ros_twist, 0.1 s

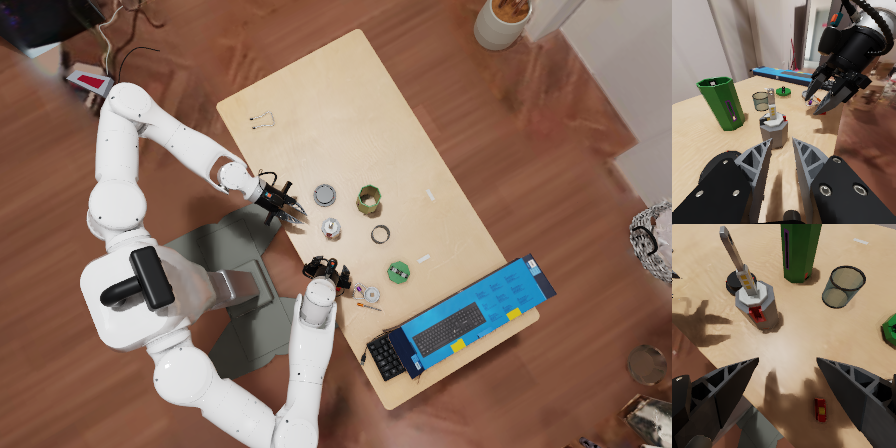R 402 -105 70, 36 37 -85, 67 -74 -4, 73. L 381 64 109, 54 -72 -43, -80 -60 0, 23. Camera 388 -162 1407, 6 12 -99, 90 -43 0

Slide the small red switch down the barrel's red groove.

right_twist: {linear: {x: -0.005, y: -0.087, z: 0.001}, angular: {x: -0.45, y: 0.45, z: -0.17}}
right_gripper: {position: 0.074}
left_twist: {linear: {x: 0.009, y: 0.006, z: 0.018}, angular: {x: 0.03, y: 0.02, z: -0.05}}
left_gripper: {position: 0.024}
